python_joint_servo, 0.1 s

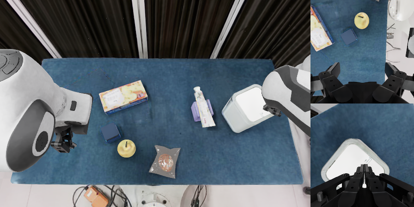R joints -8 -3 -7 -135 0 132 50, 477 -380 220, -1 0 -100, -94 34 1, 1. L joints 1 -39 -1 -153 1 112 44, 333 249 317, -2 2 -100, -100 -1 2, 85. Camera 195 14 882, 38 2 -92, 5 -100 1
right.servo_j([-0.138, -0.046, -0.127, -2.353, -0.007, 2.301, 0.875])
right.gripper.move(0.001)
left.servo_j([0.010, -0.688, -0.019, -2.662, 0.010, 1.958, 0.767])
left.gripper.move(0.085)

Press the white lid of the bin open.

right.servo_j([-0.138, -0.020, -0.128, -2.370, -0.001, 2.344, 0.865])
right.gripper.move(0.000)
